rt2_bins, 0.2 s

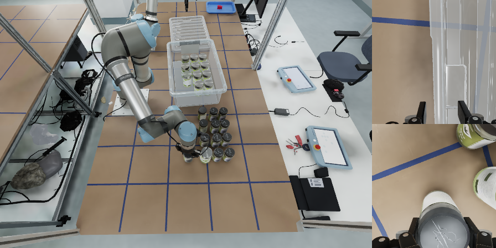R 429 -819 89, 0 0 -100, 93 -36 0, 58. L 432 801 97, 0 -1 -100, 9 -100 1, 44. Camera 427 -1133 997, -1 50 -87, 100 -1 -2

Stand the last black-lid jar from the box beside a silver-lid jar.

0 128 128 128 128 128 128 189 128 128 128 128 128 128 126
